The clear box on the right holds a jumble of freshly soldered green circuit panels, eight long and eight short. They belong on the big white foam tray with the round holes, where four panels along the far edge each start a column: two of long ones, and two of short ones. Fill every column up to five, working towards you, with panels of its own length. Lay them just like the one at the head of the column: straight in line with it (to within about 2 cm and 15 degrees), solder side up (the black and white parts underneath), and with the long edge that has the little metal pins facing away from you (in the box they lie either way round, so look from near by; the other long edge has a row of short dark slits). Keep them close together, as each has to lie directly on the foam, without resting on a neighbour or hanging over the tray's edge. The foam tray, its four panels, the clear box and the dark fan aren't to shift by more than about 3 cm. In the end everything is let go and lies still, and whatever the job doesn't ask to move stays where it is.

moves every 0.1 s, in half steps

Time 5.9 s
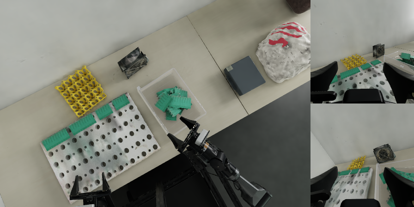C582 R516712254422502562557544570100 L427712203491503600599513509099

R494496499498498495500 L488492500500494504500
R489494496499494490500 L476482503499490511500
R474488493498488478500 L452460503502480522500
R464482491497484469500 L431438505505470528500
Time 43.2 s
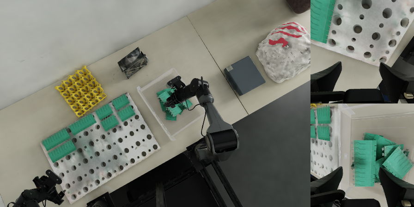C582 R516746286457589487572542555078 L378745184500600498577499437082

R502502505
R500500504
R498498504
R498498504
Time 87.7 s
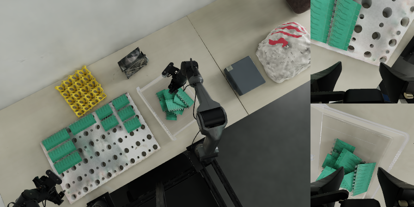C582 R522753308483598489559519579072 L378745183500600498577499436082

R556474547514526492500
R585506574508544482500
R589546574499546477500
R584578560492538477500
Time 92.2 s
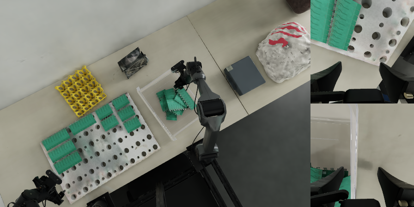C582 R536771316494600493579509561072 L378745183500600498577499436082

hold
R507500492
R513500484
R521500475
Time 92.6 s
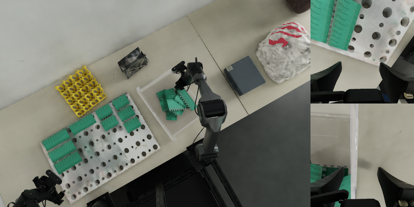C582 R538770314494600492579509561072 L378745183500600498577499436082

R524502472
R523502474
R521502479
R515502485
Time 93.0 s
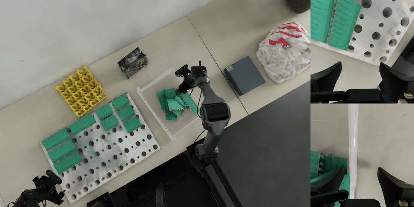C582 R541770309494599492579510561072 L378745183500600498577499436082

R509504491
R504504497
hold
R498486504
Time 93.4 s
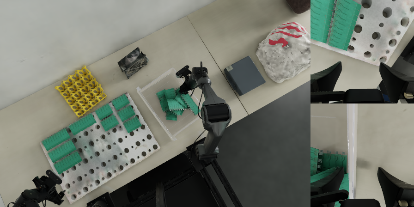C582 R542770309494600492579510561072 L378745183500600498577499436082

R495470509
R495436513504500502500
R495408518
R488388500507494504500
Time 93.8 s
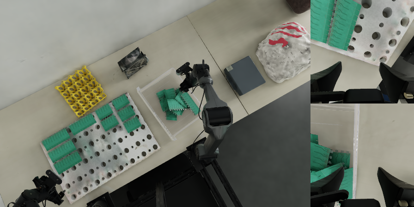C582 R541760311493600495578509562072 L378745183500600498577499436082

R481382480508490507500
R469428453502460517500
R455474436496432528500
R451508432495418534500
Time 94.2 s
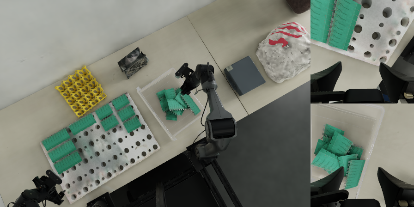C582 R537748304484599494560515578072 L378745183500600498577499436082

R454518434497420535500
R461516447501432532505
R463514455500444530505
R468516467497462521500
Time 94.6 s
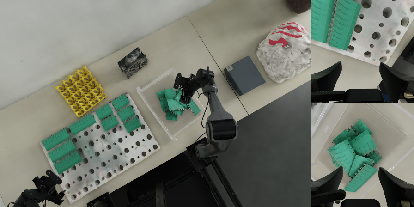C582 R531751295471595485524522595077 L378745183500600498577499436082

R473516474495476513500
R482512483494490506500
R489512487494494503500
R491510491493496501500
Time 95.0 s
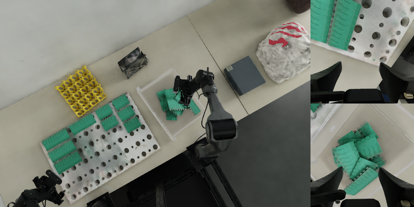C582 R529752294468593483517523596077 L378745183500600498577499436082

R491510491493498501500
R491508491495498502500
R492506493
R494506494
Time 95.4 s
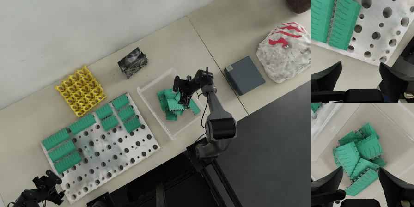C582 R529752293468593482517524596077 L378745183500600498577499436082

R496504495
R497502496
hold
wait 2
R496500495502494501500
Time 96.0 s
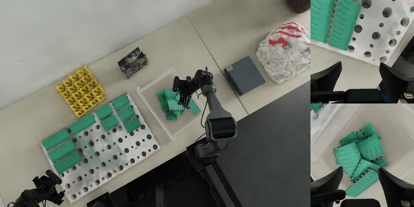C582 R528753293468593481516525595077 L378745183500600498577499436082

R491498491504488502500
R484498484509480505500
R478496481514472508500
R472498480518468510500
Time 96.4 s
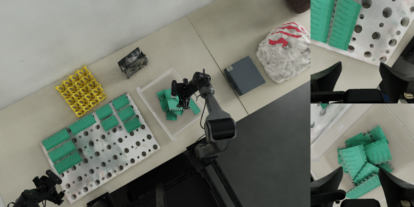C582 R526754289468592478503524597077 L378745183500600498577499436082

R468500480522466510500
R467508482520468509500
R468514483518472508500
R474518490515482506500
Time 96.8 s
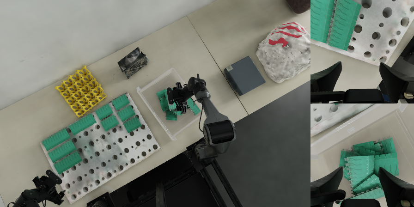C582 R520756284467592479485517597077 L378745183500600498577499436082

R480518496513488505500
R487512502510496503500
R493508505508498502500
R497504505
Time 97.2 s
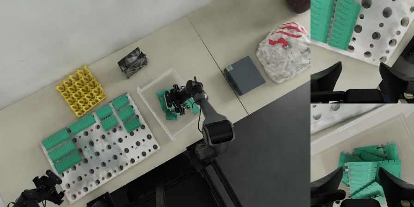C582 R518758283466592481480513597077 L378745183500600498577499436082

R499502506
R499500506
R501500507
R501500507
R501500507
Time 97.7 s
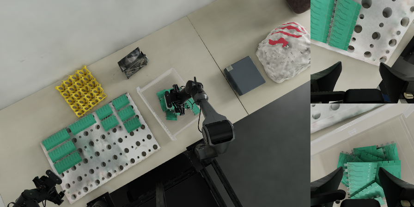C582 R518759283466592481480512597077 L378745183500600498577499436082

R502500505
hold
hold
hold
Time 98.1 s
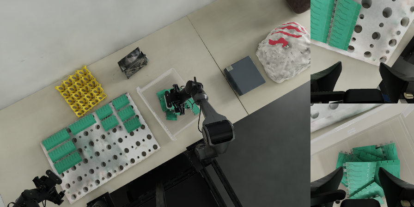C582 R518759284466592482480511597077 L378745183500600498577499436082

hold
R500498500500500500474
R500498500500500500474
R500498500500500500486
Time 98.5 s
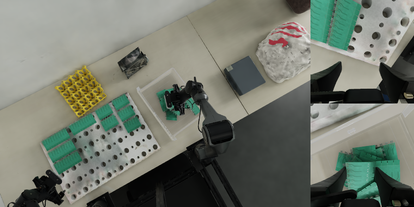C582 R518759284466592482480511597060 L378745183500600498577499436082

R500498500500500500492
R500498500500500500492
R500498500500500500492
R494496499
R488492498
R480488498502502496490
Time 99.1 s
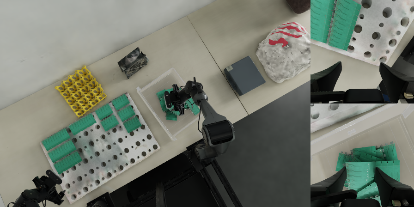C582 R517758283466592482480511597060 L378745183500600498577499436082

R474486497
R469486499506504494490
R467488502509504491490
R466490504513504489490
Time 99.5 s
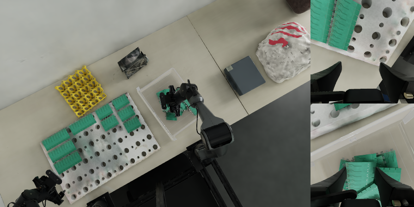C582 R512757281469594484482511598060 L378745183500600498577499436082

R467492507515506485490
R470494509515506485490
R474496511515506485490
R482496513515504490490
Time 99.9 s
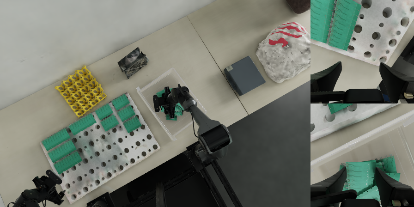C582 R507757280476597490485507599060 L378745183500600498577499436082

R488496514513504493490
R492496514509502496490
R495496513505500498490
R498496512
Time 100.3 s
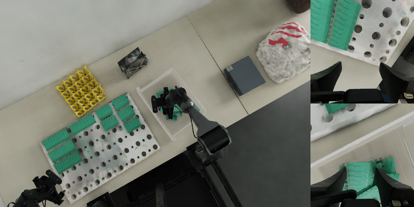C582 R507757280479597492486505599060 L378745183500600498577499436082

R498496512
R498496512
R498496512
R499498511
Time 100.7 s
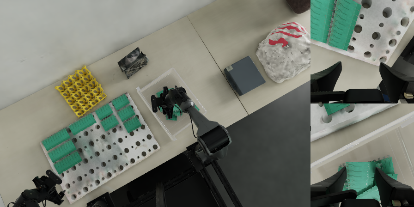C582 R506756281478597493486504599060 L378745183500600498577499436082

R499500506
hold
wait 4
R495500497
R491498495
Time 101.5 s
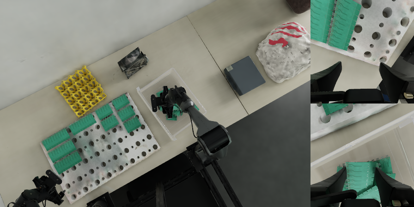C582 R506756282478597494486503599060 L378745183500600498577499436082

R484496491
R481496489
R481496489
R484496491
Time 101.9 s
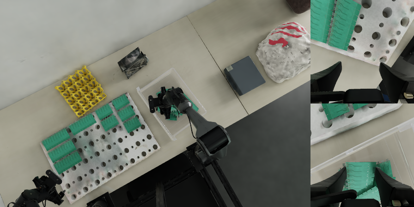C582 R503755281478597494486503599060 L378745183500600498577499436082

R488498493
R492498493
R497500494
R500500496
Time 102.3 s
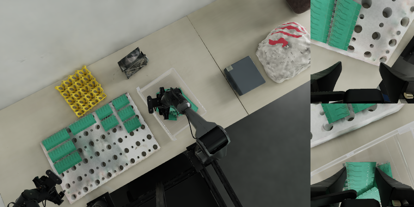C582 R502755280478597494486503599060 L378745183500600498577499436082

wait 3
R503504499
R504506500
R504506500
R504506500
R504506500500500500514
R505504498500500500510
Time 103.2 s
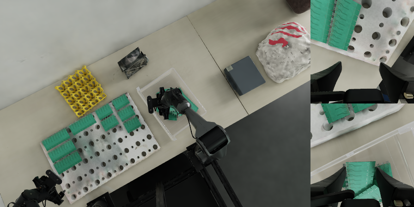C582 R502755280478597494486503599066 L378745183500600498577499436082

R505504498500500500506
R505504498
R504504497
R504502497
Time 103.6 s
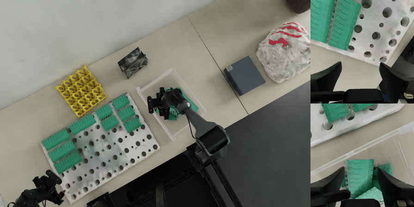C582 R502756280479598494486503599069 L378745183500600498577499436082

R503486499
R502468501
R512444511496514500500
R522426521493526501500
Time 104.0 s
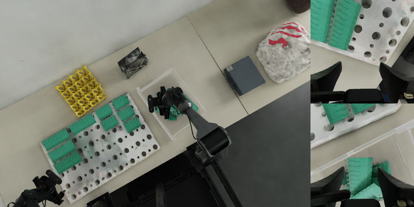C582 R503751281478597494489504599069 L378745183500600498577499436082

R541440534483556502500
R553460541475580504500
R556480540469588506500
R550490539470586509500
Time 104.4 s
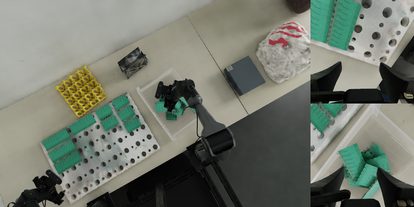C582 R511746287475597493524514596069 L378745183500600498577499436082

R540502531473572508508
R533510527477560505508
R522514519484540505500
R513516514489526503500
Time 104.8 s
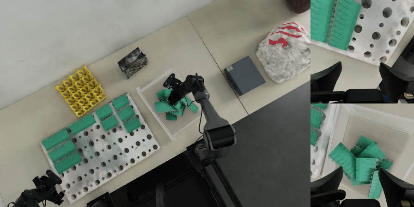C582 R518748292469595491557526578077 L378745183500600498577499436082

R505510507494512503500
R500506504496506503500
R497502501
R496500500
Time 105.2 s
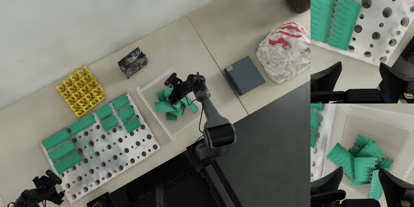C582 R519749293469594490559528576077 L378745183500600498577499436082

R496500500
R496502500
hold
hold
hold
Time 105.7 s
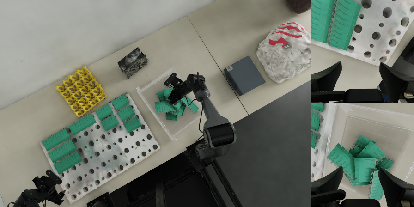C582 R519749292468594489559529575077 L378745183500600498577499436082

hold
R501510503499498497500
R503522506499494497500
R499538506499490497500
R496548507500488496500
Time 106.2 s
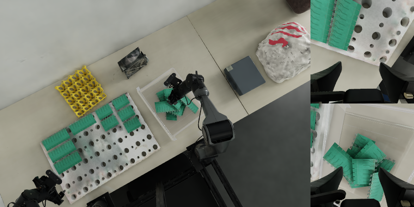C582 R519753293469594487559530575077 L378745183500600498577499436082

R494544503502490496500
R492540498501494498500
R493526496501494498500
R494518494
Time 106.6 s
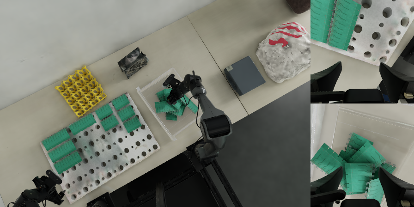C582 R519759294470595488558528576077 L378745183500600498577499436082

R494508494
R494504494
R496502495
R496502495
R496502495
R496502495
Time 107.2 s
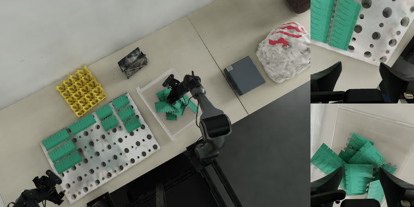C582 R518760294471595488557528577077 L378745183500600498577499436082

R497502496
hold
hold
hold
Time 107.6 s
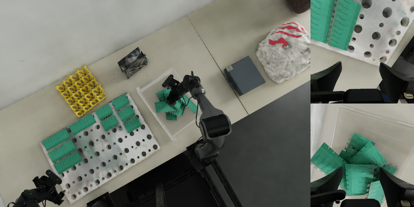C582 R518760293471595487557528578077 L378745183500600498577499436082

hold
R500500500500500500474
R500500500500500500474
R500500500500500500486
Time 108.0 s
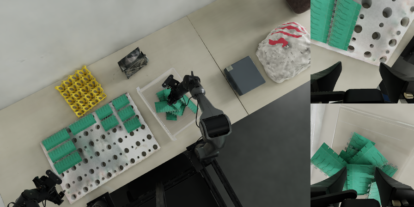C582 R518760293471595487556528578059 L378745183500600498577499436082

R500500500500500500492
R500500500500500500492
R500500500500500500492
R499498497493498505490
R499494497487498511490
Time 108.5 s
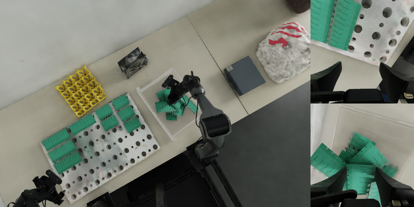C582 R518761293470594486555530578059 L378745183500600498577499436082

R495488493480496516490
R494482490475496520490
R489480483476496519490
R485480478481496514490
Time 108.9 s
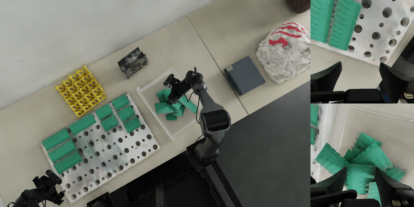C582 R517759291463589475551542575059 L378745183500600498577499436082

R486482481488498509490
R489484487494500506490
R493488492
R497490494
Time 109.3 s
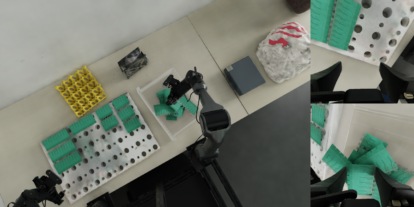C582 R515758289460587471549547573059 L378745183500600498577499436082

R498490495
R498490495
R498490495
R499492497
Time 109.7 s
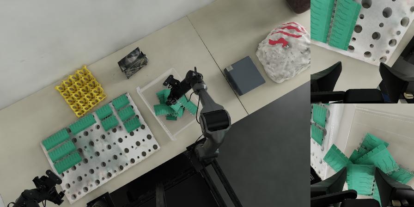C582 R515758289459586471549548573059 L378745183500600498577499436082

R499494497
hold
hold
hold
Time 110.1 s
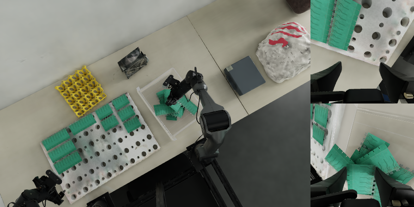C582 R515757289459586471549548573059 L378745183500600498577499436082

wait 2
R499490502504500502490
R499478502505502503490
R496452500510510508490
R492432498513518509490
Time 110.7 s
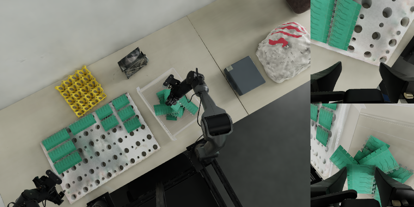C582 R514752289456586475549546574059 L378745183500600498577499436082

R476414482513522509490
R461404467512520507490
R439438446512494495490
R424474431512466486490
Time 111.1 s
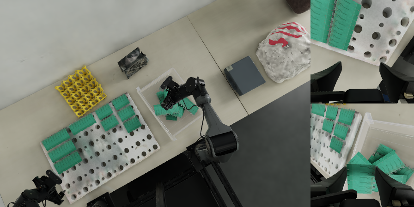C582 R508739284452586485553542574059 L378745183500600498577499436082

R423508424515446476490
R431518430522438473490
R434520438527434476490
R432524445529434477490
